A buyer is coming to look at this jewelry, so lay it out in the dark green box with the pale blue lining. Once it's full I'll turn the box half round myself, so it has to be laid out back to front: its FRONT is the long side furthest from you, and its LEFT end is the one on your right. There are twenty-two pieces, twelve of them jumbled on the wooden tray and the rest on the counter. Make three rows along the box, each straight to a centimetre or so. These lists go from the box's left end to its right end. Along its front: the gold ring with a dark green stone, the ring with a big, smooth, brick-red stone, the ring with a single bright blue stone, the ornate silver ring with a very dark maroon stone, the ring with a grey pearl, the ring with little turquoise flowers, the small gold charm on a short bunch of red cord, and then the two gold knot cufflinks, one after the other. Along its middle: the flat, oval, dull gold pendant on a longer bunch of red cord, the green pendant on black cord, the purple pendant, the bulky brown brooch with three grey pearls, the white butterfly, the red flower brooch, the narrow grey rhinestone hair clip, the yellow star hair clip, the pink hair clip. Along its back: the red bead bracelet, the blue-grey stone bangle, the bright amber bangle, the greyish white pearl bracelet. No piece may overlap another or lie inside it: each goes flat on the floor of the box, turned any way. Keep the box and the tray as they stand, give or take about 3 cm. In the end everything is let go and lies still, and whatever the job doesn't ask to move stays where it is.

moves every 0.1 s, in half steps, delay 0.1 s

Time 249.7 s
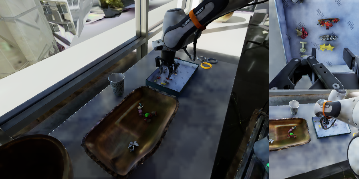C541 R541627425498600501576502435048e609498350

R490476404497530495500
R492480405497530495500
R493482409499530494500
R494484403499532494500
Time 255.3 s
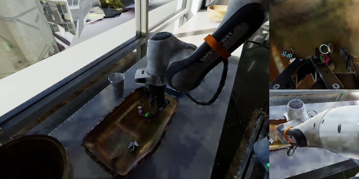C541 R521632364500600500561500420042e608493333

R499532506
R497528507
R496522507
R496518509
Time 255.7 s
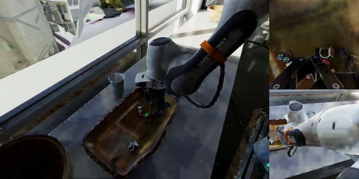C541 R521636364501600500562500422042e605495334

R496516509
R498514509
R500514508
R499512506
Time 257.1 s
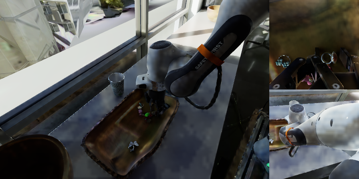C541 R522640365501600500563499422042e604496336

R496498499
hold
hold
hold
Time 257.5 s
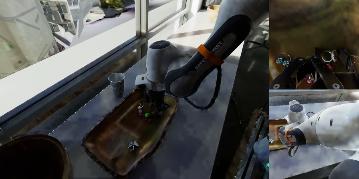C541 R521639365500600500563500422042e603496336

hold
hold
R502500500500500500460
R502500500500500500460
R502500500500500500461
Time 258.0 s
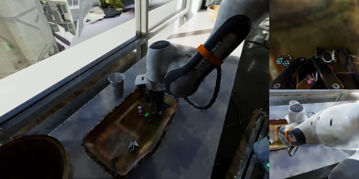C541 R521639365500600500563500422034e603496336

R502500500500500500471
R502500500500500500471
R502500500500500500471
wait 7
R502498500
R502474500
R502450500
R505428503
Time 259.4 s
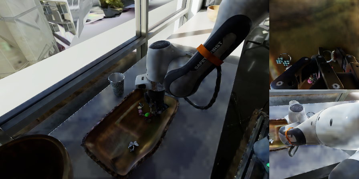C541 R521639365500600500563500422029e605495335

R507412504
R516420523498514500490
R524434540498524500490
R529452555496534499490
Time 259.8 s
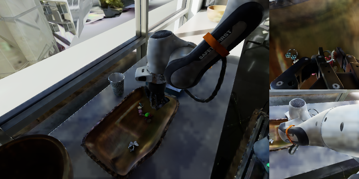C541 R521630368499600501562501421029e609493333

R533466562496540499490
R531474563496542499490
R527478562496542499490
R525478562496542499490
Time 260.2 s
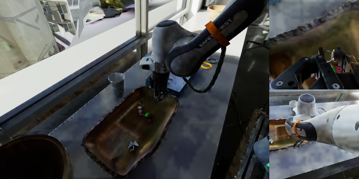C541 R526626379499600501548502412029e612492334

R523478563496542499490
R523480563496544499490
R521482563496544499490
R521486563496544499490
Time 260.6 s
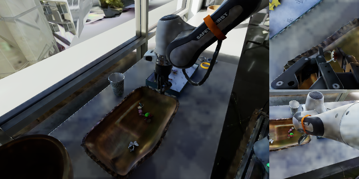C541 R531624391500600502529502404029e614492336

R519488565496544499490
R517492566494544499490
R516494568494542499490
R516496568494542499490
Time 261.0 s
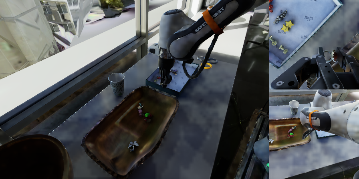C541 R535623400500600502512502401029e614492338

R514498569494542499490
R514498569494544499490
R514498569494544499490
R514498571496544499490
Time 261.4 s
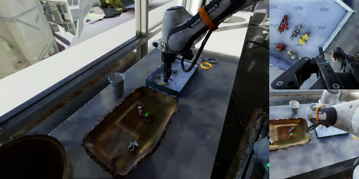C541 R540622413500600502491502400029e613494342

R514498571496542499490
R512500571496542499490
R512500569494542499490
R512502571494544501490
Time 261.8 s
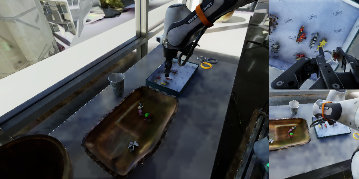C541 R544622422500600502474502403029e612495345

R512502571494544501490
R513502573494544501490
R511502573494542499490
R511502573494542499490
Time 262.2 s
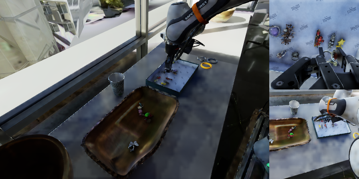C541 R549623435500600502454501411029e610498350

R509502574496542499490
R509504574496544501490
R509506574496544501490
R511506573494544501490
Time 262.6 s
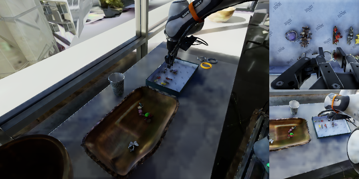C541 R553623446500600502438502422029e608502355

R511506575494542501490
R509506576494542501490
R509508576496542501490
R507510576496542501490
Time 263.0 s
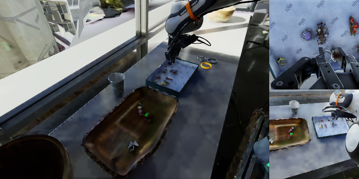C541 R556624456500600502426501433029e606505359

R507510576496542501490
R500508553494532499490
R499508549494530501490
R496508546494528501490
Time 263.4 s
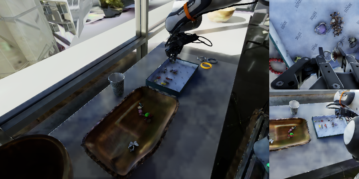C541 R560626466500600501415501448029e604510365

R496508546496528501490
R494506534496520501490
R492506528496518501490
R491506523496518501490
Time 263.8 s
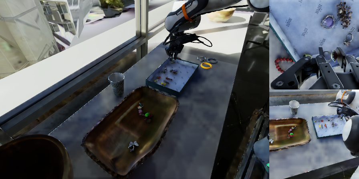C541 R562627471500600501410501456029e603513368

R491506523496518501490
R490506521496516501490
R492506520496516501490
R492506520496514501490
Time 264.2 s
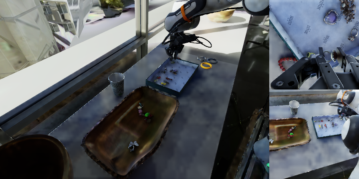C541 R563628474501600502408501461029e603516370

R492504518497514503490
R489502515495512503490
R488500509495510503490
R487498505496508501490
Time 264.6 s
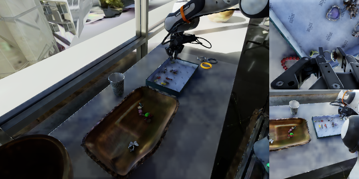C541 R564629477500600501406501465029e602518372

R486498501496506501490
R485496499496506501490
R485496499496506501490
R487496499
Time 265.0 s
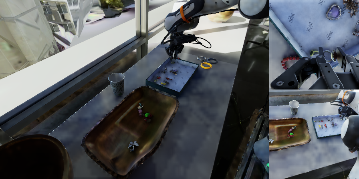C541 R563629477500600501406500466029e602518372

R490498500
R496500499
R498502500
hold
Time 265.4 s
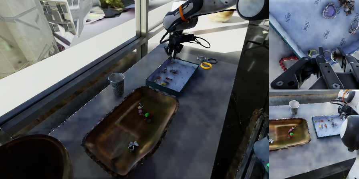C541 R562629477500600500405500468029e601519373

hold
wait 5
R500516500
R500534500
R500534502
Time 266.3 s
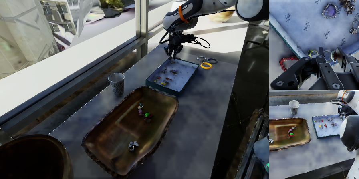C541 R562630477500600499405500468029e601520373

R499540504
R498540509
R495536513
R495532513
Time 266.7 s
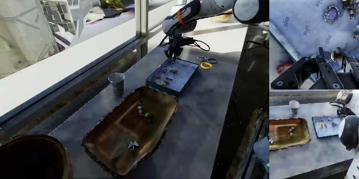C541 R562635476501600498405500468029e600522374

R495528513
R493524514505498503490
R493520514505498503490
R493518514505498503490
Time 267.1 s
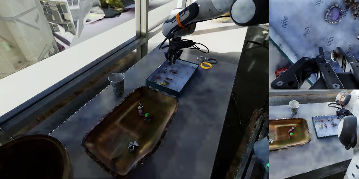C541 R563639476502600498405501469029e599523375

R493518512505498503490
R494516510505498505490
R496514509505498505490
R496510507505498505490
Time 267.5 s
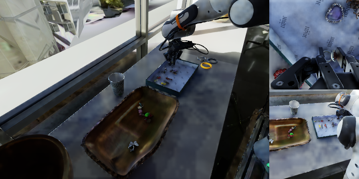C541 R562640477502600498405501469029e599524375

R496508507503498503490
R497506505
R497506505
R495506505
R497506505
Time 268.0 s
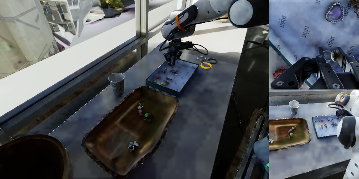C541 R562641477501600498405501469029e599525376

R497506505
R500504502
hold
hold
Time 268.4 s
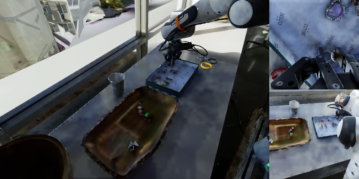C541 R562642478500600499405500468029e599525376

hold
hold
R499498496
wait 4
R501498498500500500514
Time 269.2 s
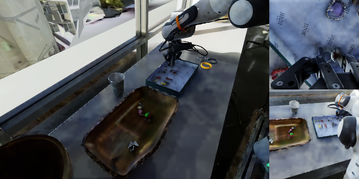C541 R562642478500600499405500468029e599525376

R501498498500500500509
R501498498500500500509
hold
hold
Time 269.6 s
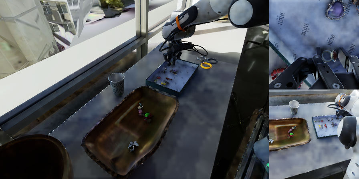C541 R562642478500600499405500468038e599525376

hold
hold
hold
hold
hold
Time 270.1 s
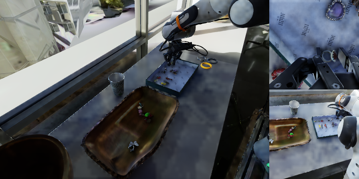C541 R562641477500600499405500468038e600525376

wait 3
R500476500
R500452500
R500428498
R503416495
R502420475497496497500
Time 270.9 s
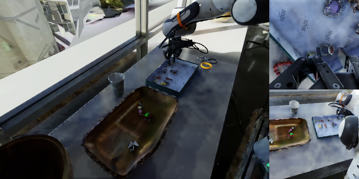C541 R561636479498600501405498468038e600522375

R498430457497494495500
R494448438496492493528
R493462424496492491528
R493472417498492490525
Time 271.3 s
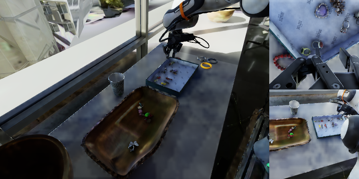C541 R557625473496600500406496465051e602515369

R495478417498492490516
R496480419500494492506
R495482423502496491500
R490484420503496493500
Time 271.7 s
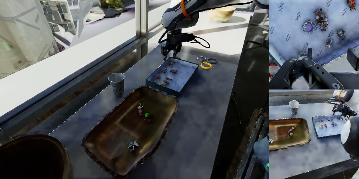C541 R554623462497600498408496460066e603510363

R486484415504494493500
R484484411504494493500
R490486430504496493500
R488486431505496495500
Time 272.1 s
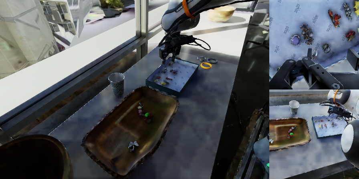C541 R549621448498600498410497456066e605504356

R486488429505496495500
R482488422503496495500
R485490436503496495500
R483490434505496495500
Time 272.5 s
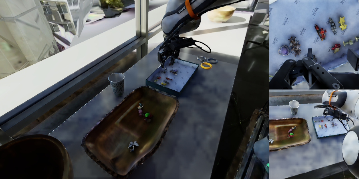C541 R545620438498600497412497453066e606500351

R482490432505496495500
R479492425505496495500
R484492440505496497500
R482492439505496497500
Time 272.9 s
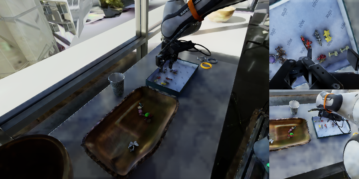C541 R541620426498600497414497449066e608497346

R483492434505496497500
R477492427505496495500
R482492440505496495500
R480492439507496496500
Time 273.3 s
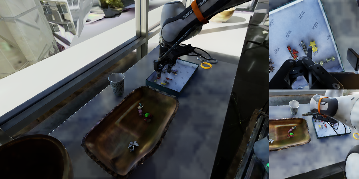C541 R537620415498600497416497446066e610495342

R478494439507496496500
R476494430505496497500
R481494445505496497500
R479494443505496497500
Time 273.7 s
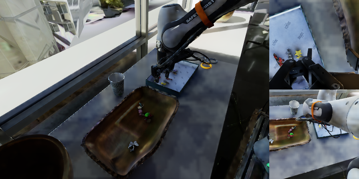C541 R532620401499600497419497442066e612493338

R476496440507496496500
R472498431507496496500
R477498446506496499500
R477498444506496499500
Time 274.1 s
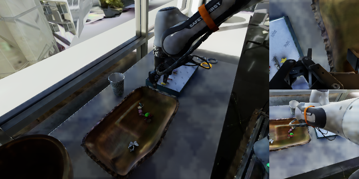C541 R528620392499600497421497439066e612492335

R476500442506496499500
R470500433505496497500
R475500446505496497500
R473502445508496498500
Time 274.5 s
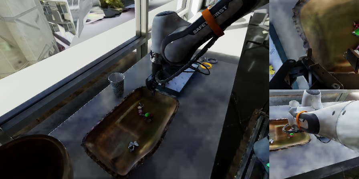C541 R524621379499600497424497436066e613492333

R470504443508496498500
R469506437508496498500
R473504447506496499500
R475506454506498499500
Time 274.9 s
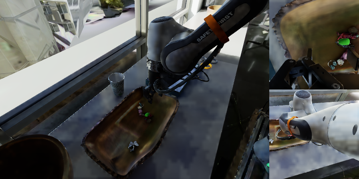C541 R520622369499600497426498433066e612492331

R478508466506498499500
R480508474506500499500
R482506486506500499500
R484508491506500499500
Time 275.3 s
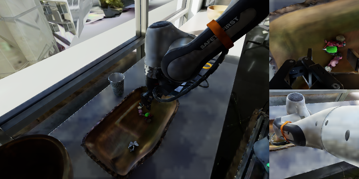C541 R518623362499600497428497431066e611492329

R483510496505500497500
R483512496505502497500
R483514496505502497500
R481516496506502499500
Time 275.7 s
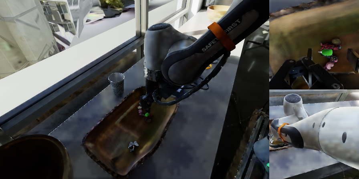C541 R517624359499600497429497430066e611492329

R481516496506502499500
R481516496506502499500
R484514500505502497500
R485510506505502497500
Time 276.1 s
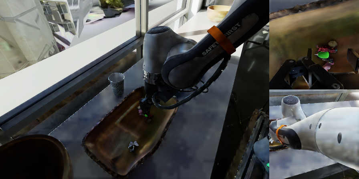C541 R516625356499600497429497430066e610492329

R486508509505502497500
R487506513506502499500
R485506514506502499500
R487506513506502499500
